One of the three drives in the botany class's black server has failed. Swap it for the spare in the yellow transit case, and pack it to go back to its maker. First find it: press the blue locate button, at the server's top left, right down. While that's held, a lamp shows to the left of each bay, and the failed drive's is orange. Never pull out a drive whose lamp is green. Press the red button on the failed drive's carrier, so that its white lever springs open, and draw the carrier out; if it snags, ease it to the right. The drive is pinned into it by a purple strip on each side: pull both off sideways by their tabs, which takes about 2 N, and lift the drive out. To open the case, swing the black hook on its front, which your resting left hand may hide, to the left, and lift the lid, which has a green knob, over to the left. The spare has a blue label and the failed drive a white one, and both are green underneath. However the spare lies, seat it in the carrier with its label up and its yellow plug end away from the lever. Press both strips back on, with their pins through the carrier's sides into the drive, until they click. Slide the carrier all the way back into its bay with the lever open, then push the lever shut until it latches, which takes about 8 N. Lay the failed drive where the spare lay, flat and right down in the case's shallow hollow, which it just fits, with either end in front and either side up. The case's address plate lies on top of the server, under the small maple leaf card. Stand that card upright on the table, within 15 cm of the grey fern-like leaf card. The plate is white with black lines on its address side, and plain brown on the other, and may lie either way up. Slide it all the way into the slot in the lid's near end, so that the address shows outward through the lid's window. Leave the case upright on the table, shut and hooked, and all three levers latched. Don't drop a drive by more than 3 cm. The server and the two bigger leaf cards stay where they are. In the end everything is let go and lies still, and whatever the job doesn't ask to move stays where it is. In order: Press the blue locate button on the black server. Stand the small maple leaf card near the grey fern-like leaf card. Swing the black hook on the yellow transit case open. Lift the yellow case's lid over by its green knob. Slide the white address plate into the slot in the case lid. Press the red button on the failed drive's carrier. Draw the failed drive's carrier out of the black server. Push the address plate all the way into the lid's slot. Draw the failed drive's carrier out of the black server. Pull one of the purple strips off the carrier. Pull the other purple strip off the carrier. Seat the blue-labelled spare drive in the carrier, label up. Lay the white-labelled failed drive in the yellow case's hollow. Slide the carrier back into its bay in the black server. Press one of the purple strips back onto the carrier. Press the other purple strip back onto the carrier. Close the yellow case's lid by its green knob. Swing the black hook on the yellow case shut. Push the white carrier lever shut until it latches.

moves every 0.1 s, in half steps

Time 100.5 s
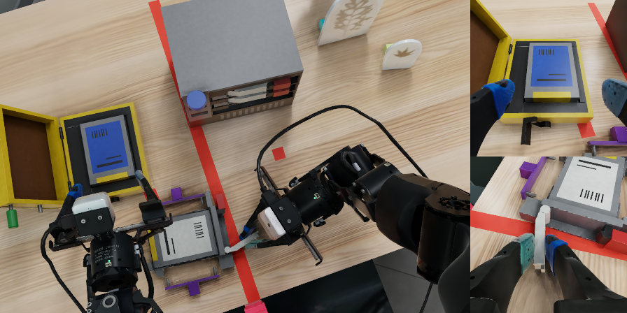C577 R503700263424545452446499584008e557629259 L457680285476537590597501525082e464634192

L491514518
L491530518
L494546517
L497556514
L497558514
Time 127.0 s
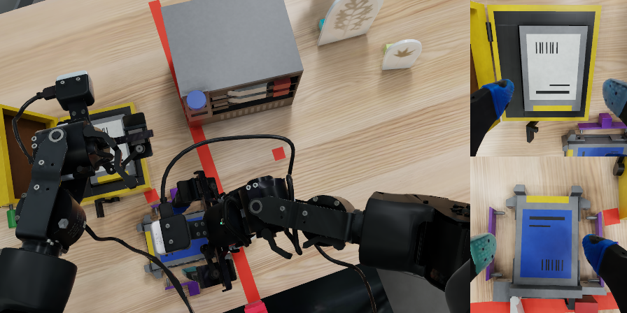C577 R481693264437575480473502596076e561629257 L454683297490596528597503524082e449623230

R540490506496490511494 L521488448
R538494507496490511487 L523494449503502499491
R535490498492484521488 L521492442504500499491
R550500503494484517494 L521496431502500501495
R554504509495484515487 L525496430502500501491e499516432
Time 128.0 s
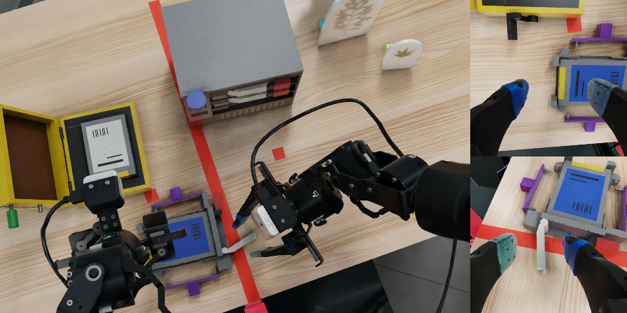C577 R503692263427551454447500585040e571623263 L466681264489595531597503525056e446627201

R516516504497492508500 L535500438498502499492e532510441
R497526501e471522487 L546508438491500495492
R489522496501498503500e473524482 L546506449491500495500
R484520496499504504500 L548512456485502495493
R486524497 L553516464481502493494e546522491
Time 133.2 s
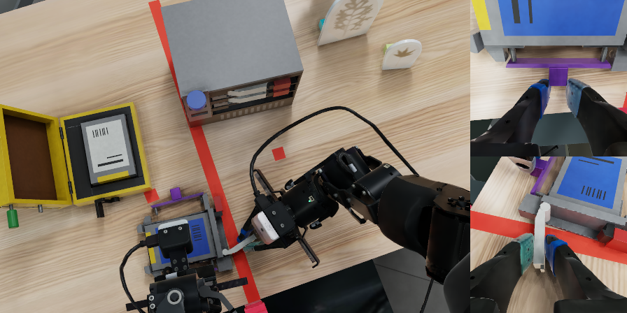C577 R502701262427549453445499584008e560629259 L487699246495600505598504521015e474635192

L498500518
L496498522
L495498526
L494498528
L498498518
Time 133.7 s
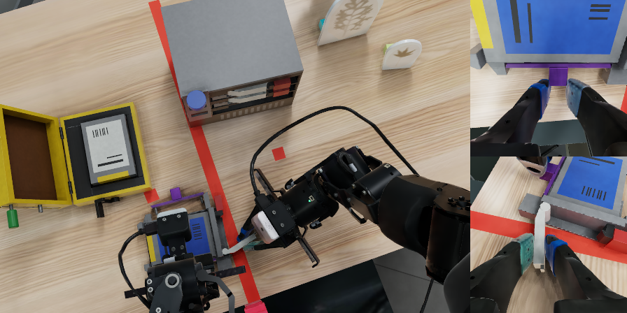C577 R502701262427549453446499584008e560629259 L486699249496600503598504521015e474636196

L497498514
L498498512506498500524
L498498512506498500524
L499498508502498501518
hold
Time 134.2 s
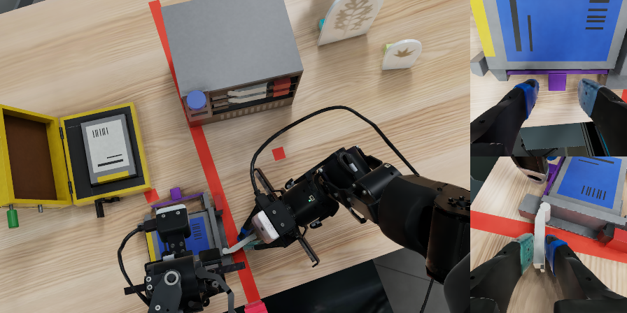C577 R502701262427549453446499584008e560629259 L486699251496600506598503521037e474636196

hold
hold
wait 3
L502480488
L504458478
L489450513504502499500
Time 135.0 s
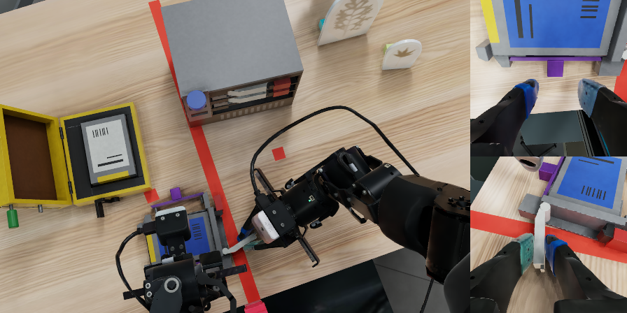C577 R502701262427549453446499584008e560629259 L486694249496600504598503522037e473636196

L472454547508502501500
L464466574510502502500
L468478576508502501500
L470486570
L487490572504500501500
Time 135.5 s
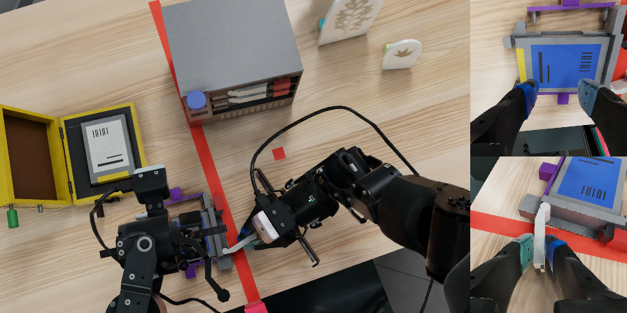C577 R502701262427549453446499584008e560629259 L479688265495599510598503521037e470637206

L494492570
L500496559e483490560
L499498551e477488551
L492498527
L495504519
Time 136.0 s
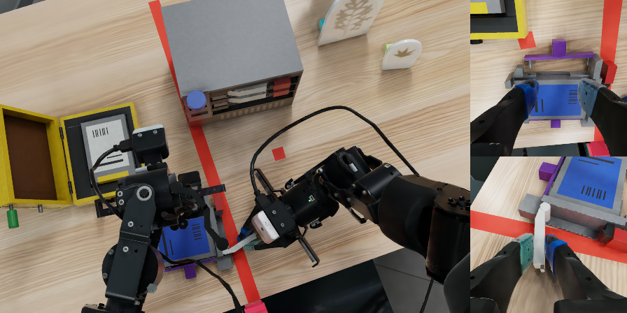C577 R502701262427549453446499584008e560629259 L479687277495599511598503521037e468635219

L501510522
L503510522
L503506520e486492521
L502504518e482490519
L492504516
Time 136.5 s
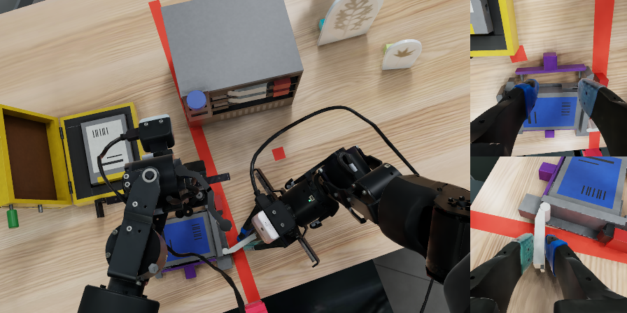C577 R502701262427549453446499584008e560629259 L480689281496599511598502520037e467634223

L491506514
L497508514
L502504511
L504500508
L501498503e489496502
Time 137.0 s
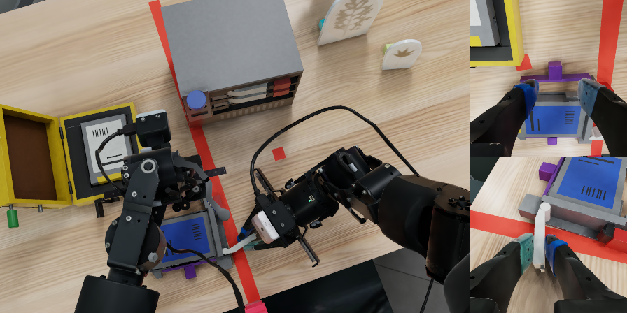C577 R502701262427549453446499584008e560629259 L480690283495599510598503521037e467633225

Le489496502
L493498502
L493500502
hold
hold
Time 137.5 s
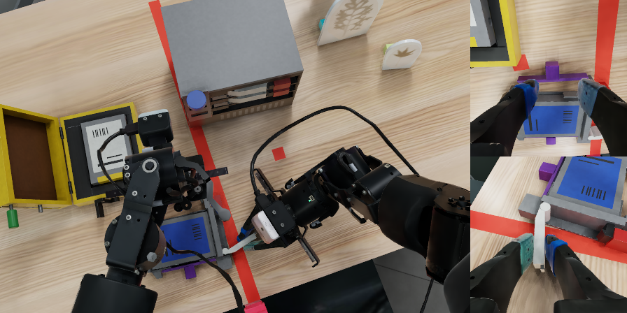C577 R502701262427549453446499584008e560629259 L480690283495599510598503521037e467633226

hold
hold
hold
hold
hold
L497510501500496500500
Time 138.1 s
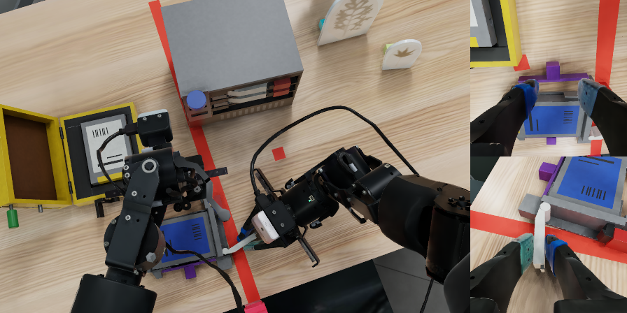C577 R502701262427549453446499584008e560629259 L479690284495599511598503521037e466633226

L495522502500492500500
L496530499498492499500
L503530499498494499500
L504518499
L505516498
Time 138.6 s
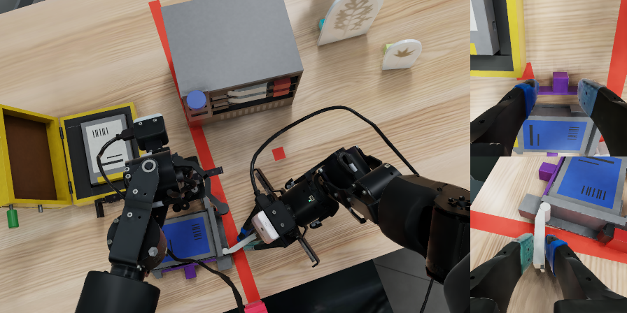C577 R502701262427549453446499584008e560629259 L478696284493599511597504526037e468633226

L506516502
L506518500
L506514500
L505508498498500499463e494496504
L503504497498500499463e492498504
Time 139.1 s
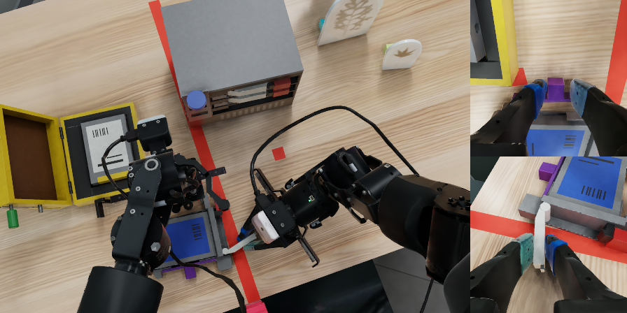C577 R502701262427549453445499584008e560629259 L479698284494599511597503526019e468632228

L498502499499502502477
L499502497500500500486
L499502497500500500486
L499502497500500500486
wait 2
L496502499500504500490
L497502497500508500490
L499502491500506500490
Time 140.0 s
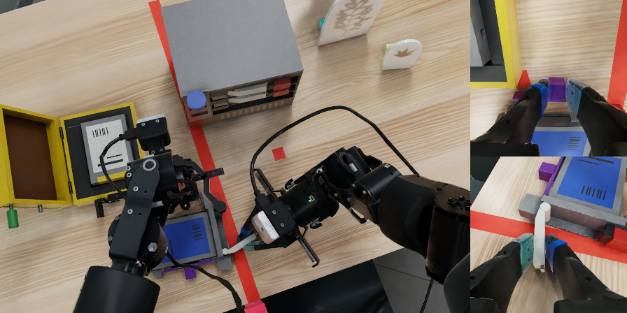C577 R502701262427549453445499584008e560629259 L478698284494599512597503524015e467632227

L503502486
L503502486
L505502491
L504502495
L504502495
L504502495
L504502495
L504502495
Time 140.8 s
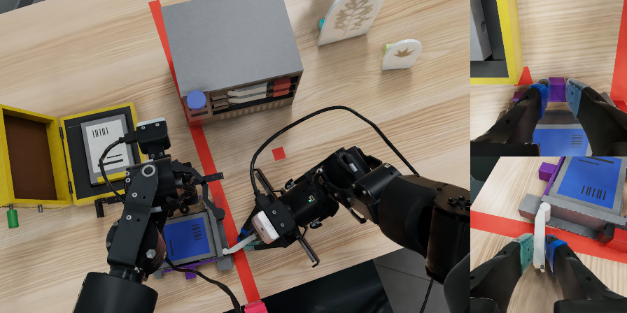C577 R502701262427549453445499584008e560629259 L478698283494599512597503522015e467633226

L504502495
L503502497
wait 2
L504500495498502499490
L505500493
L503500491
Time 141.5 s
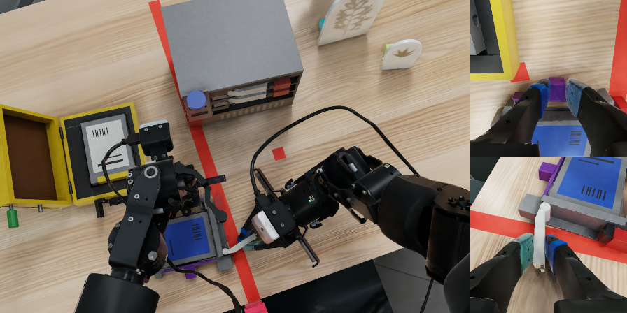C577 R502701262427549453445499584008e560629259 L479698282494599511598503521015e467633225

L502500490
L503502486
L504502484
L503502480
L505502474
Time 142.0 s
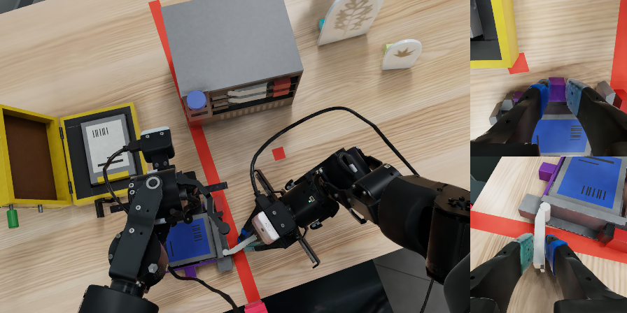C577 R502701262427549452445500584008e560629259 L480698279494599512598503521015e466634222

L506504472
L505502474
L505502481
L504504484
R498500506 L504504489496502499524
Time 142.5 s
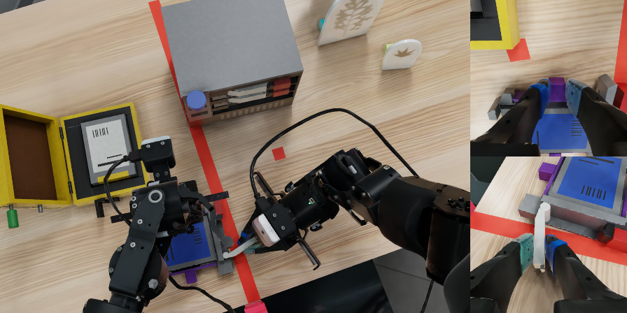C577 R502701261427549452445500583008e560629259 L480698276493599513598504522017e466635219

R498500506 L504504489496502499524
R499498504 L505502493498502499518
hold
hold
hold
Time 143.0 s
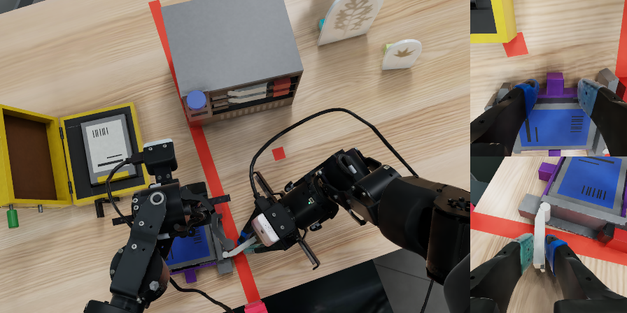C577 R502701261427549452445500583008e560629259 L480698276494599512598504521037e465635219

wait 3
L497480508
L496456518
L477436515512496502500
L459424513529494508500
R501500496 L446424497536492511500
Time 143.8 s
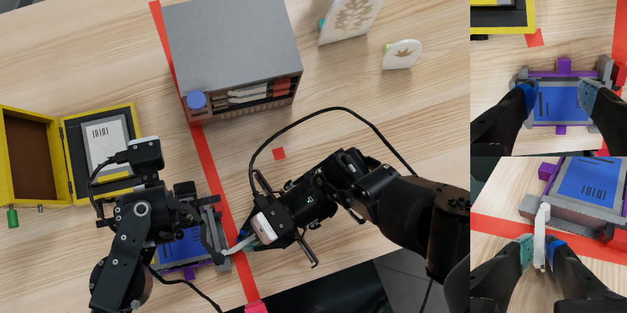C577 R502701262427549453445499584008e560629259 L476687274492598518597504522037e460634213

R501502496 L447426489539492510500
R501502496 L440428489543492509500e483494411
R503500497 L436430489543492509500e496490407
L434444482537494509500
L431452486535496510500
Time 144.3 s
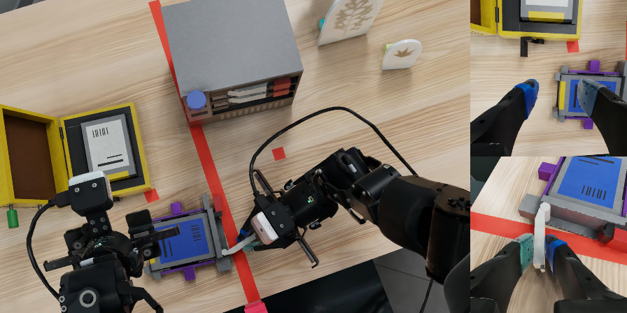C577 R502701262427549453445499584008e560629259 L462674268485588546596502528037e454630192

L445464488527498508500
L441472487523500508500e499476444
L431476486524500509500e500470442
L421478482526498510500
L424482481524500511500
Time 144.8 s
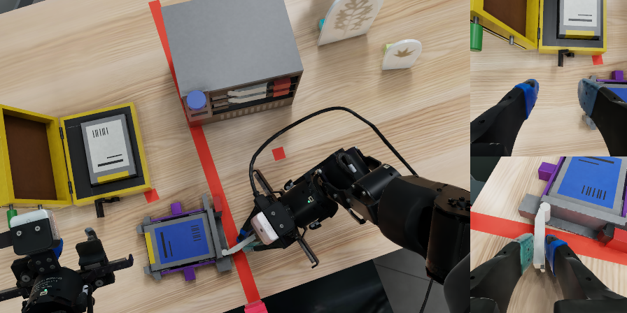C577 R502701262427549453445499584008e560629259 L448669263483576562596500527037e452622178

L430488481520502509500
L438492484516500508500
L447492487514500507500
L458490493512500507500
L464492504511500506500
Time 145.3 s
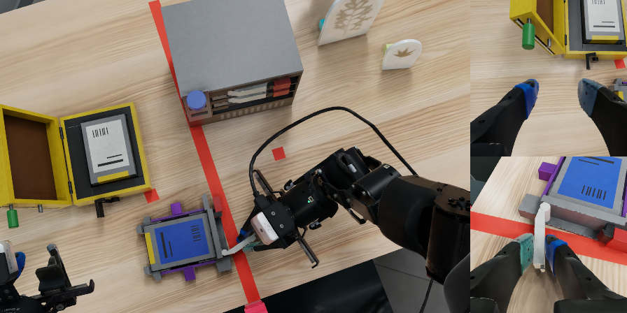C577 R502701262427549453445499584008e560629259 L437668259482569570597500525037e451616172

L470494512509500505500
L472494513509498505500
L474490518509498505500
L477490517509500505500
L477490517509500505500
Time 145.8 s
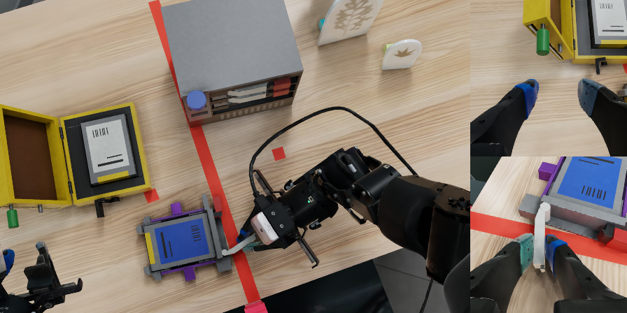C577 R502701262427549453445499584008e560629259 L433669260482567572597500524037e450616173

L476492515509498505500
L482490515507498505500
L487490512505500504500
L491488512506500502500
L490490509506500502500
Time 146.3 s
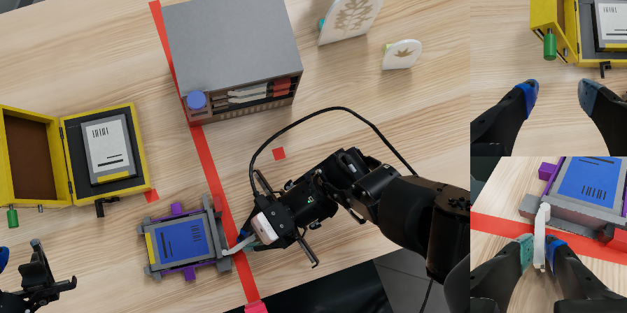C577 R502701262427549453445499584008e560629259 L432670261482566573597500524037e450617173

L490490509505500504500
L490490509505498504500
L493490508505498504500
L496494505
L497496501
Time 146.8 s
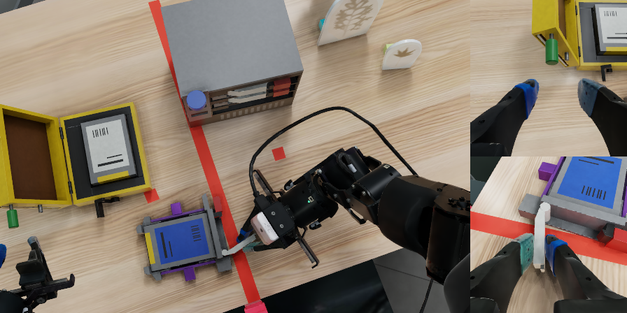C577 R502701262427549453445499584008e560629259 L431669261481565574597501524037e450617174

hold
hold
hold
hold
R502482501499502502493 L495504515
R505464504499506502493 L487508531
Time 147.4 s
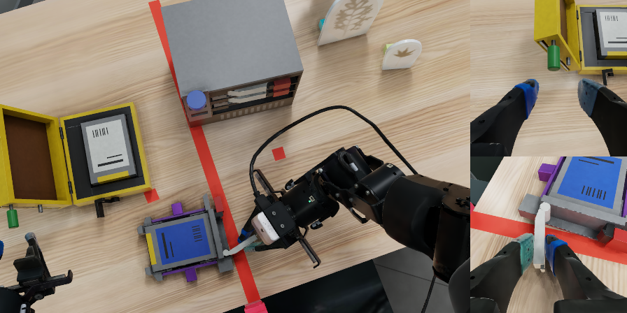C577 R503700262427550453445500584008e563628258 L430668264480564574597502525037e449618175

R505452508499522502493 L486512539
R500446513501534504493 L490516539
R499454508500538506493 L498512523498500499474
R502468507501540504493e554482469 L502506507498500499474
R502480507501540504493e541482475 L504504499498500499485
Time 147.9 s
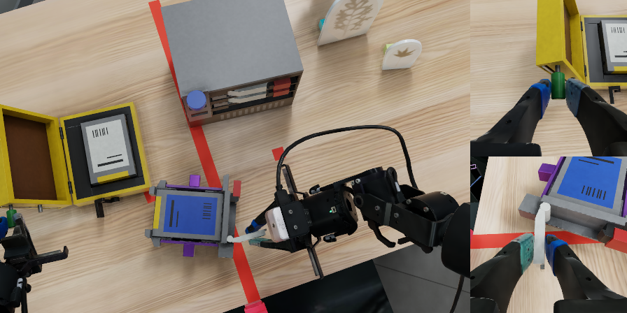C577 R505691266416549478474499597008e579625250 L428670270480563575597502525013e448621181

R505490504499536502493 L503504499
R505496504500536500493 L529494502
R502494507501538503493 L557484506
R500492506501524503493 L552484508
R502494507499524502493 L557490512501504496500
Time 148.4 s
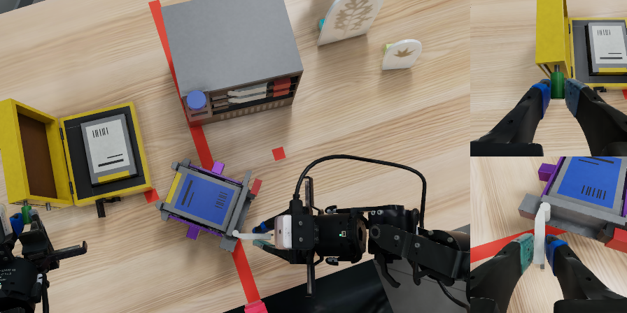C577 R507691266413550502502500600008e585623242 L434668271477564574596504526013e450623180

R504492512501534503493 L567494514
R503494510502524501493 L560498511500504494500
R504496501500522500493 L564508511498504493500
R502492511502532501493 L566516511
R498492510501524503493 L558514510499504496500
